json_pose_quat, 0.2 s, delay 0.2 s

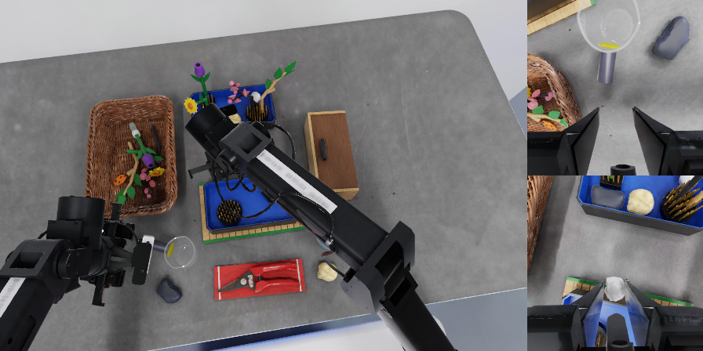R 454 29 81, 36 9 -93, 23 -97 0, 24. L 294 249 81, 20 -6 -98, -94 27 -21, 39. Camera 161 0 743, 36 -5 -93, -13 -99 0
{"right": {"position": [0.454, 0.029, 0.081], "rotation": [0.024, -0.975, -0.111, -0.189], "gripper": 0.024}, "left": {"position": [0.294, 0.249, 0.081], "rotation": [0.063, -0.597, 0.796, -0.085], "gripper": 0.039}}

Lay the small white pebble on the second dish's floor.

{"right": {"position": [0.413, 0.053, 0.078], "rotation": [0.020, -0.975, -0.135, -0.176], "gripper": 0.000}, "left": {"position": [0.290, 0.280, 0.079], "rotation": [0.060, -0.653, 0.751, -0.082], "gripper": 0.044}}
